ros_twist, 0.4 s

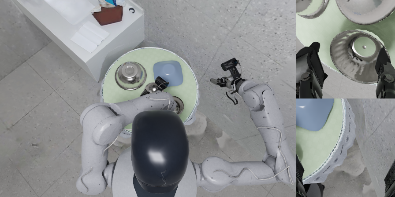R 483 -355 233, 70 36 -62, 45 -89 0, 120. L 388 23 128, 39 27 -88, -45 -78 -43, 74. Camera 43 14 1142, 32 1 -95, 0 -100 -1

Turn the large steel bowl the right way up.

right_twist: {linear: {x: 0.000, y: 0.000, z: 0.000}, angular: {x: 0.00, y: 0.00, z: 0.00}}
right_gripper: {position: 0.120}
left_twist: {linear: {x: 0.058, y: 0.015, z: 0.001}, angular: {x: -0.02, y: -0.07, z: 0.03}}
left_gripper: {position: 0.081}
